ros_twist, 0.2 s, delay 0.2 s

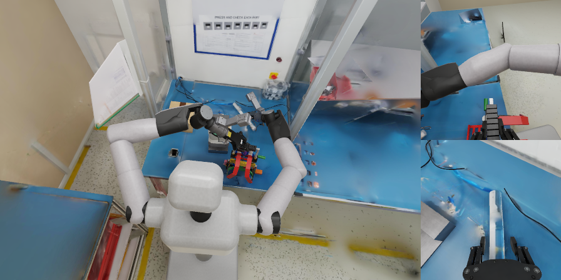R 699 -200 29, 58 39 -72, 55 -84 -2, 47. L 323 -169 283, -10 -77 -63, -99 15 -3, 22. Camera -199 -34 1173, 52 3 -85, 7 -100 1

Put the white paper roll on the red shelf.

right_twist: {linear: {x: 0.001, y: 0.003, z: 0.000}, angular: {x: 0.00, y: -0.01, z: 0.03}}
right_gripper: {position: 0.004}
left_twist: {linear: {x: 0.000, y: 0.000, z: 0.000}, angular: {x: 0.00, y: 0.00, z: 0.00}}
left_gripper: {position: 0.000}
